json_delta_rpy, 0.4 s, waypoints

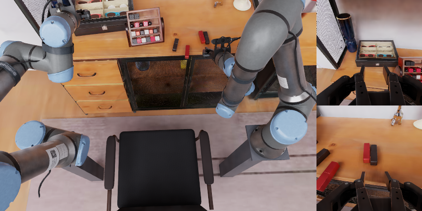R 490 -277 32, 79 12 -60, 14 -99 -1, 44. L 425 302 374, 81 10 -58, 12 -99 0, 40. Camera -280 -5 1078, 40 1 -91, -3 -100 -2

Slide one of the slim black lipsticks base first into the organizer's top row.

{"right": {"position": {"x": 17.7, "y": 1.2, "z": -13.3}, "rotation": {"roll": 1.5, "pitch": -12.8, "yaw": 0.8}, "grip": 0.42}, "left": {"position": {"x": 0.0, "y": -0.2, "z": 0.0}, "rotation": {"roll": 0.0, "pitch": 0.0, "yaw": -0.1}, "grip": 0.45}}
